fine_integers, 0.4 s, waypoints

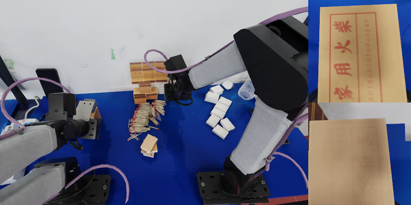R 359 -96 24, 53 3 -84, 7 -100 1, 35. L 212 228 19, 55 -6 -84, -11 -99 0, 51. Camera -86 7 546, 61 -2 -79, -3 -100 1
35902,-9641,2376,-30067,-1054,-8723,3505,21231,22815,1931,29724,-1701,8893,5133

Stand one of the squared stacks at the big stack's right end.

35944,-9810,1686,-30134,-966,-8798,3104,21250,22816,1944,29726,-1721,8896,5054
